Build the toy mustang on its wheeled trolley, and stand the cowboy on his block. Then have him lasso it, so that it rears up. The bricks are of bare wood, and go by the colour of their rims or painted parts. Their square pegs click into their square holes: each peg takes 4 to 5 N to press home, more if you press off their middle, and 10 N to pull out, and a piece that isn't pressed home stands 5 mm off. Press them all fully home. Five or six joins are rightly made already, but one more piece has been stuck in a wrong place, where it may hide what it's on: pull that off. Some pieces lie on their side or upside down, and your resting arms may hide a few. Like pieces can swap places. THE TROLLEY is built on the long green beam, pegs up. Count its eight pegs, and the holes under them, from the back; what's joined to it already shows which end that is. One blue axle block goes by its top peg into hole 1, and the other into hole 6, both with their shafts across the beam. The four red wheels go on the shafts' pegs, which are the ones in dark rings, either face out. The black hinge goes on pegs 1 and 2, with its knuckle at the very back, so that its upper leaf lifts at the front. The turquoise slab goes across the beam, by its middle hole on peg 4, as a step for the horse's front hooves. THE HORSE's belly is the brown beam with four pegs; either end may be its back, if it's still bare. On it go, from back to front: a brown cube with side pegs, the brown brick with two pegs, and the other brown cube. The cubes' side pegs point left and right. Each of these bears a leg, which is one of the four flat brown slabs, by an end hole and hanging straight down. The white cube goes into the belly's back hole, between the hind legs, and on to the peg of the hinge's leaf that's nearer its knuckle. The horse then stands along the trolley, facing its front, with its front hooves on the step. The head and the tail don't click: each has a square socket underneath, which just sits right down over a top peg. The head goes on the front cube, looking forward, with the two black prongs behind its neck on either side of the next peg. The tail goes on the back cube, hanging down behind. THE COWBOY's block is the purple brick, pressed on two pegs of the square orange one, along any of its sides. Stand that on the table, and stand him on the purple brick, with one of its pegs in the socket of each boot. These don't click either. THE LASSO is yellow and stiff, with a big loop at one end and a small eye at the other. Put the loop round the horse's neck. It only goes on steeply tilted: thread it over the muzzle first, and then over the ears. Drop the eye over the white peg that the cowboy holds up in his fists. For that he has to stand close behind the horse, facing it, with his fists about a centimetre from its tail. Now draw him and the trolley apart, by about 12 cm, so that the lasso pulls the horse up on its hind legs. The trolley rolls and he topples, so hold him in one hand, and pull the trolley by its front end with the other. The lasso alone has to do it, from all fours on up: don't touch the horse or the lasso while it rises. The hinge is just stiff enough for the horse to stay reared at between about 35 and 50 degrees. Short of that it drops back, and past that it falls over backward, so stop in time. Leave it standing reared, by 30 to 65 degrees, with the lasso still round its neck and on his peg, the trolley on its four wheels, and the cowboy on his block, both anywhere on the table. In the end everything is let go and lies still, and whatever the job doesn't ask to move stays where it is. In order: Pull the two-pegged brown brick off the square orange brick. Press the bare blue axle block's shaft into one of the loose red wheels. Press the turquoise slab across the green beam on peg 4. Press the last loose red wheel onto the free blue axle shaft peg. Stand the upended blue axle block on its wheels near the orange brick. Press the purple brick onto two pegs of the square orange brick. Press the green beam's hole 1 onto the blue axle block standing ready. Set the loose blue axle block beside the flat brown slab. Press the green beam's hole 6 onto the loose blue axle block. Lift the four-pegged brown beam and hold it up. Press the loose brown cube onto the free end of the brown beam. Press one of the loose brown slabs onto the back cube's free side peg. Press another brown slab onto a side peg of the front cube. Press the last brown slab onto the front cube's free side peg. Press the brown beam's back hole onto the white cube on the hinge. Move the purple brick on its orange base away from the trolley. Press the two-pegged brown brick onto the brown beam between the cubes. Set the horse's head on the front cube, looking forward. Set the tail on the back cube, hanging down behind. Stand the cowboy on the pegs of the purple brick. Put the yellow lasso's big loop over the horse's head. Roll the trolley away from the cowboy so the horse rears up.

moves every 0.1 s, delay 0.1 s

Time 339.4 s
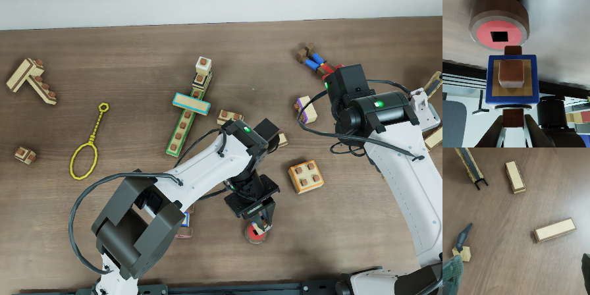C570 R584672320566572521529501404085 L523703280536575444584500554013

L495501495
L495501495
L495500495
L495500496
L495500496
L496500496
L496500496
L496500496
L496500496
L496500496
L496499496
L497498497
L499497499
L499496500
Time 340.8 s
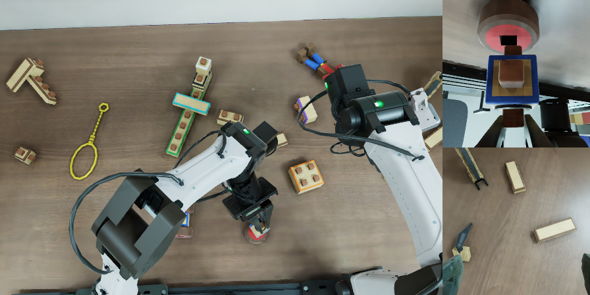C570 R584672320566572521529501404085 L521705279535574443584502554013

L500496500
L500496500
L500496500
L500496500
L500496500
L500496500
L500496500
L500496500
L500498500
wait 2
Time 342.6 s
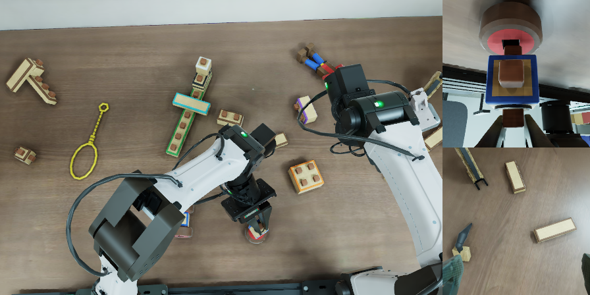C570 R584672320566572521529501404085 L521706279535575444584501554013

L499502499
hold
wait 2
L500503499499500500490
L499506499498500501490
L499506499
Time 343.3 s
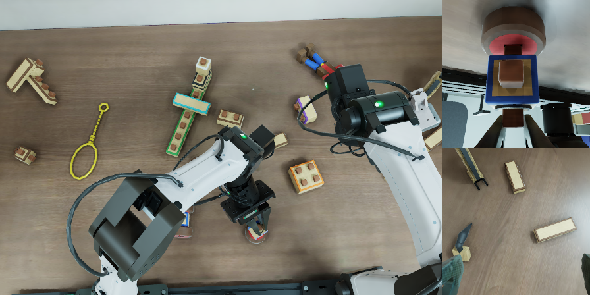C570 R584672320566572521529501404085 L521707278535575443584501554013

L499508499497500502490
L499511498497500503490
L499512498497500503490
L499512498496500503490
L499511498496500503490
L499511498497500503490
L500512498497500502490
L499511498496500503490
L499511498496500503490
L499511499497500503490
L499511499497500502490
L499511499497500503490
L499511498497500503490
L499511498497500503490
L499511498497500503490
L498511499496500503490
L498511499496500503490
L499511499497500503490
L500511498497500502490
L500511499497500502490
L499511498496500503490
L499511498496500503490
L499511498497500503490
L500511499497500502490
L499511498497500503490
L499511498496500503490
L499511498496500503490
L499511498497500503490
L500506500498500501490
L500500500500500500490
L500482500
L500464499
L502470502
L508485508505500495490
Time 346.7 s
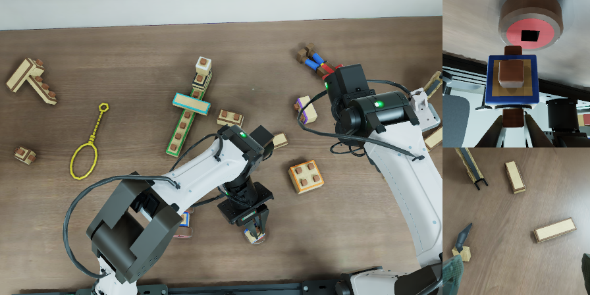C570 R584672320566572521529501404085 L519703277534574441584504554012

L505500505502500497490
L504507503
L502506501
L501509500
L500511499
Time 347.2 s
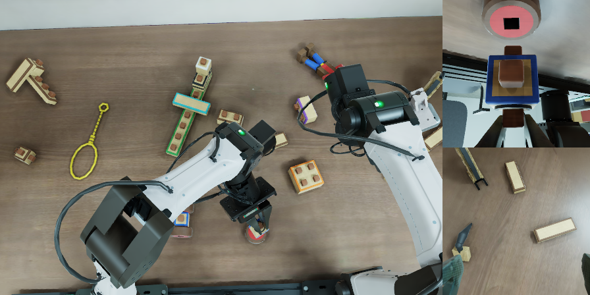C570 R584672320566572521529501404085 L521700278536575445584499554013

L500512499
L500510499
L500509499
L500508499
L500508499
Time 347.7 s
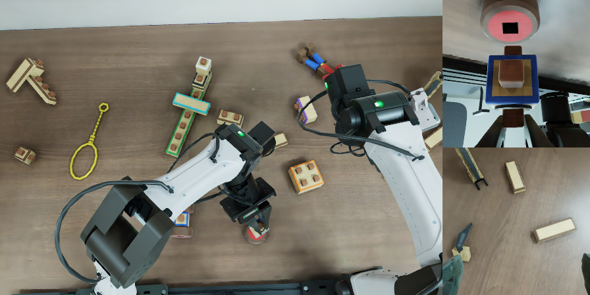C570 R584672320566572521529501404085 L521702278537575445584498554013

L500508499
L500508499
L500508499
L500508499
L500506499
L500503499
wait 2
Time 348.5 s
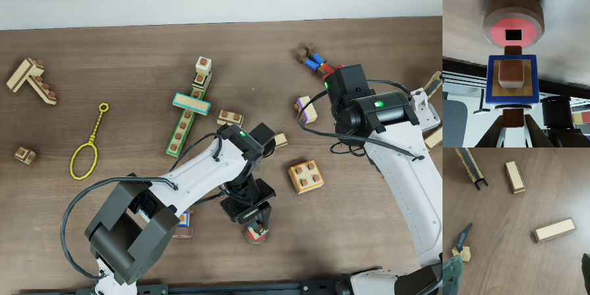C570 R584672320566572521529501404085 L520703278536575444584501554013

hold
L501503499
L501506500
L500507500
L500508499
L500507499
L500505500
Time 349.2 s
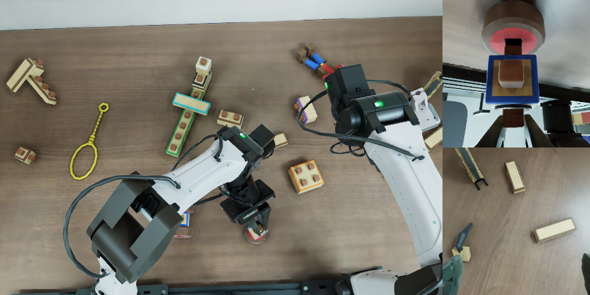C570 R584672320566572521529501404085 L520706278536575444584501554013

L500502500
hold
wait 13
L500503500500501501490
L500506499499501502490
L500506500
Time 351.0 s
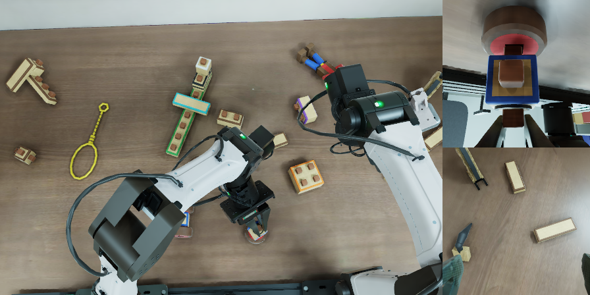C570 R584672320566572521529501404085 L520707278535574443584501554013

L500506500499500502490
L500506500
L500507500499501502490
L499506499
L500506500
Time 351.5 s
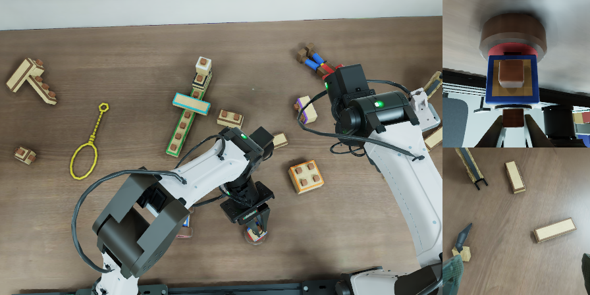C570 R584672320566572521529501404085 L520709278535573441584503554013

L500504500
L500504501
L499503501
L499503501
L500503501
L500503500
L500503500
L499503501
L499503501
L500503501
L500503500
L500503500
L499503501
L499503501
L500503501
L500503500
L500503501
L499503501
L500503501
L500503501
L500503501
L500503501
L500503501
L494512501504502505490
L489519502506502507490
L484522502507503509490
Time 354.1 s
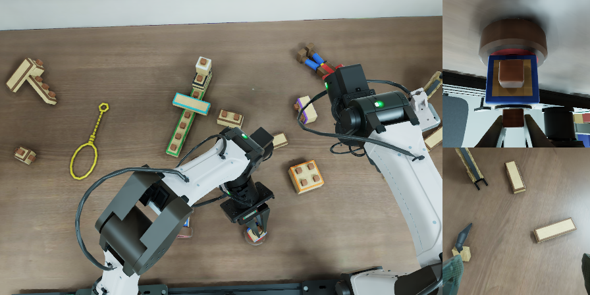C570 R584672320566572521529501404085 L520710278535572440584504554012

L482526502508503510490
L482526502508503510490
L480529503508503512490
L478531503508504514490
L476534504508504515490
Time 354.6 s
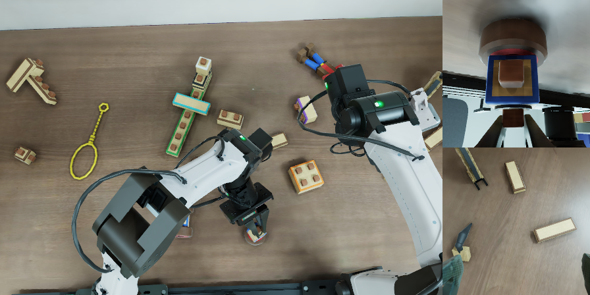C570 R584672320566572521529501404085 L520710277536573441584502554012

L474536504509504516490
L473538505509505517490
L471540505510505519490
L471541506510505519490
L471541505510505519490
L471541505509505519490
L471541505509505519490
L471541505509505519490
L471541505509505519490
L471541505509505519490
L471541505510505519490
L471541506509505519490
L474537505509504517490
L478533505509504514490
L475537506509504516490
L472540507510505518490
L470542507511505519490
L469544508511505520490
L467546508512506522490
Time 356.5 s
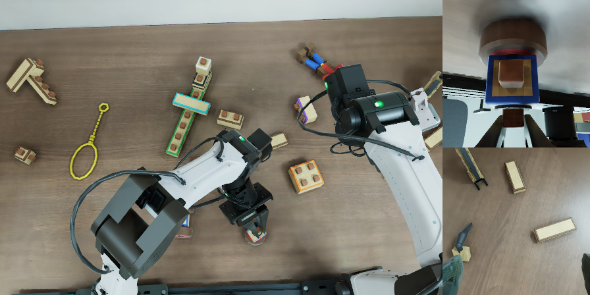C570 R584672320566572521529501404085 L520710277536573442584501554012

L465548509512506523490
L463551509513506524490
L463551509513506524490
L463550509512506524490
L463550509512506524490
L463550509512506524490
L463550509512506524490
L463550509512506524490
L463550509512506524490
L463550509512506524490
L463550509512506524490
L469544508511505521490
L474538506509504517490
L471541507510505519490
L469544508511505521490
L467546508512505522490
L465548509512506523490
L463551509513506524490
L461553510513507525490
L460554510513507526490
L460553510513507526490
L460553510513507526490
L460553510513507526490
L460553510513507526490
L460553510513507526490
L460553510513507526490
L460553510513507526490
L460553510513507526490
L469542508510505520490
L477530506508504515490
L485519504505503509490
L493508502502501504490
L502497500500500498490
L510486497497499493490
L504472499501500498490
L498458501504500502490
L499467505506500502490
L502481507508500499490
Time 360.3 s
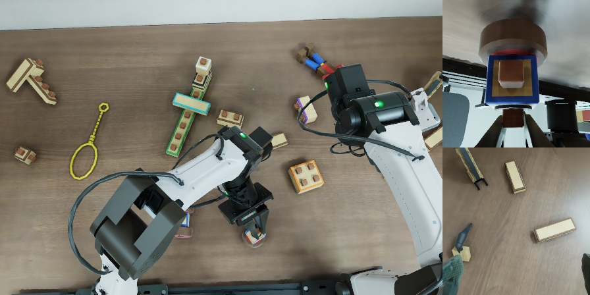C570 R584672320566572521529501404085 L519704277534573440584505554012

L502492504507500498490
L501496502505499498490
L501495501504499499490
L499496498
L498499498
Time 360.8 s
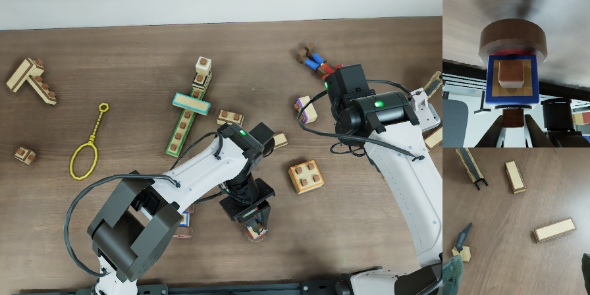C570 R584672320566572521529501404085 L520705278535574443584502554013

L498500497
L497499497
L498497497
L498496497
L498496497
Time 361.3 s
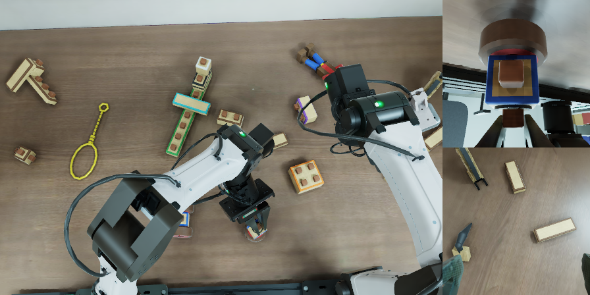C570 R584672320566572521529501404085 L520706278535575443584501554013

L498496497
L498496497
L498496497
L499495498
L500494498
L500494498
L500494498
L500494498
L500494498
L500494498
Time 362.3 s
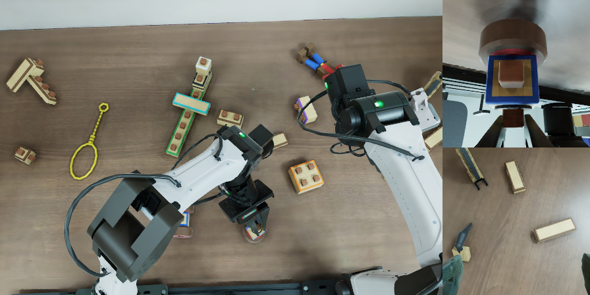C570 R584672320566572521529501404085 L520706278534575443584502554013

L500494499
L500496500
hold
hold
hold
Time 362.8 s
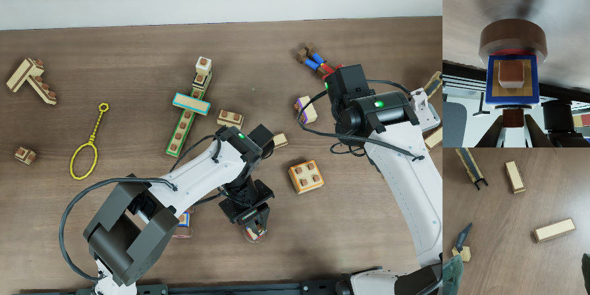C570 R584672320566572521529501404085 L520705278535576445584501554013

L502499499503493497490
L504497497505486495490
L504493494505480495490
L505491492503477496490
L504493491501475497490
L503496492500474498490
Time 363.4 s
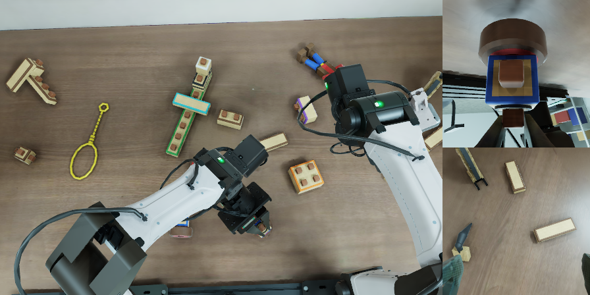C570 R584672320566572521529501404085 L523703278553576464572482567013

L502498493499473499490
L502499495500473499490
L501504495498480501490
L499509496497488504490
L500512498498494504490
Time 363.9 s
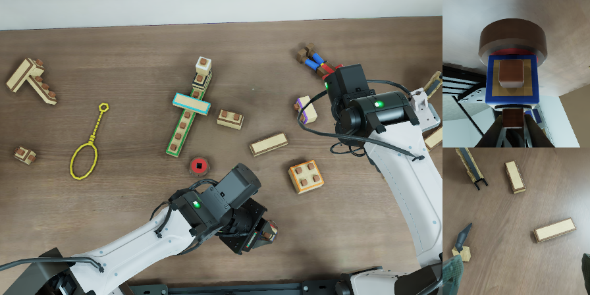C570 R584672320566572521529501404085 L525701274566573484549473583013

L502511498500498503490
L502509499
L501508500
L500507501
L500507500
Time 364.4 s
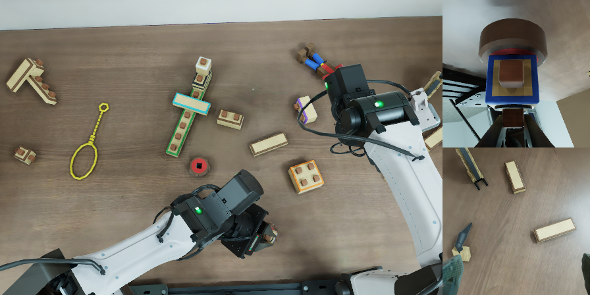C570 R584672320566572521529501404085 L526702273566574486548474584013

L500507500
L500507500
L499507501
L499507500
L500507500
L500506501
L500506501
L500506501
L500506501
L500506501
L500506501
L500505501
L500503501
hold
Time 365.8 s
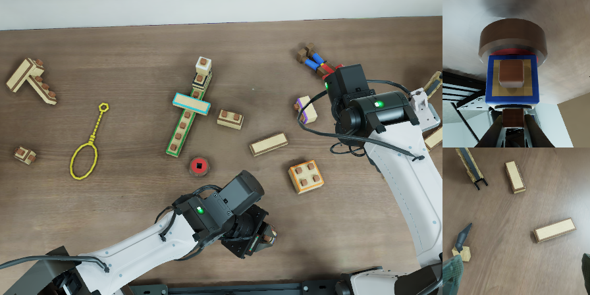C570 R584672320566572521529501404085 L525704273565575485548475584013

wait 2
L501495502
L502491503
L502494501
L503495502
L504497501502501498490
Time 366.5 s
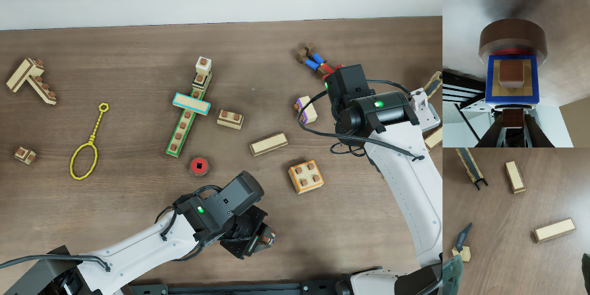C570 R584672320566572521529501404085 L525704273563576485548477585013

L503497500
L502498499
hold
hold
hold
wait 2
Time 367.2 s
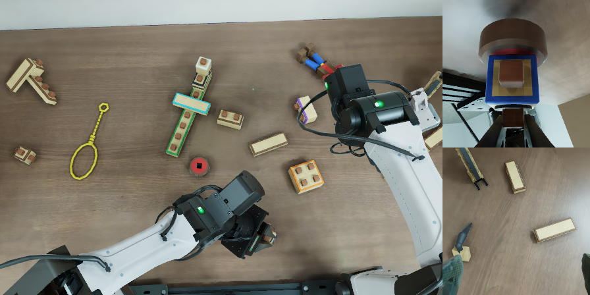C570 R584672320566572521529501404085 L525704273564575485548476584013

hold
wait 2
L500502500
L500505501
L499507500
L497512498
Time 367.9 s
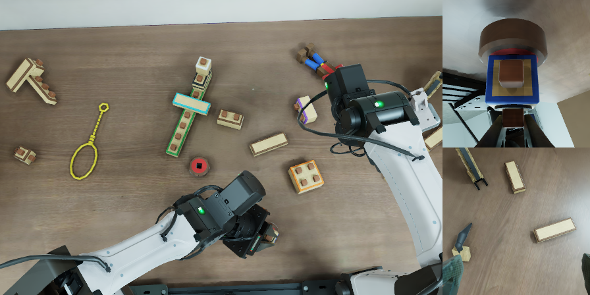C570 R584672320566572521529501404085 L526703274566574486548473584013

L496514498
L496512497
L496509498
L497506498
L497506498
